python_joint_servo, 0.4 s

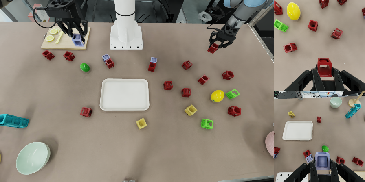R joints 19 -78 143 -111 89 78, 291 -249 246, 23 -2 -97, -4 -100 1, 45. L joints -35 -54 -120 -138 -113 -29, 231 605 125, 0 0 -100, -58 -81 0, 45. Camera 804 10 700, -41 7 -91, 5 100 5
right.servo_j([0.333, -1.353, 2.502, -1.930, 1.561, 1.370])
right.gripper.move(0.045)
left.servo_j([-0.611, -0.940, -2.094, -2.404, -1.974, -0.510])
left.gripper.move(0.045)

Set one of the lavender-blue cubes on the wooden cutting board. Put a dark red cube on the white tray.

right.servo_j([-0.054, -1.687, 2.419, -1.595, 1.301, 1.678])
right.gripper.move(0.005)
left.gripper.move(0.005)
